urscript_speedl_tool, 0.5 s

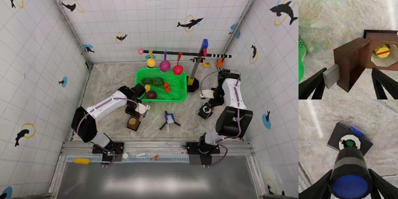R 375 799 427, 1 100 -1, 16 0 99, 46. L -122 830 396, 3 99 10, -39 11 -92, 62. Camera 945, -3 87 50, 100 4 0

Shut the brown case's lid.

speedl(in_tool([0.000, 0.000, 0.000, 0.00, 0.00, 0.00]), a=5) # right
rq_move(255) # right
speedl(in_tool([-0.001, 0.000, 0.003, 0.00, 0.01, 0.00]), a=5) # left
rq_move(89) # left
